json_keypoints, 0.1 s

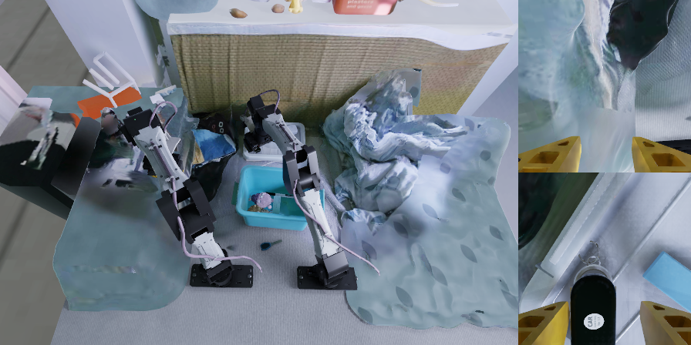R 508 74 37, 19 18 -97, 58 -82 -4, 46. L 254 332 219, 1 0 -100, -10 -100 0, 32. Camera -188 47 994, 51 1 -86, 2 -100 0
{"right": {"points": [485.2, 51.8, 152.4, 488.7, 100.7, 38.0, 526.6, 46.9, 35.1]}, "left": {"points": [253.0, 332.4, 338.9, 251.5, 306.0, 218.9, 256.6, 358.2, 218.9]}}

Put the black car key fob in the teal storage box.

{"right": {"points": [483.3, 52.9, 146.4, 484.1, 101.7, 32.0, 522.0, 48.8, 28.3]}, "left": {"points": [253.0, 332.3, 338.9, 251.6, 306.0, 219.0, 256.7, 358.3, 218.9]}}
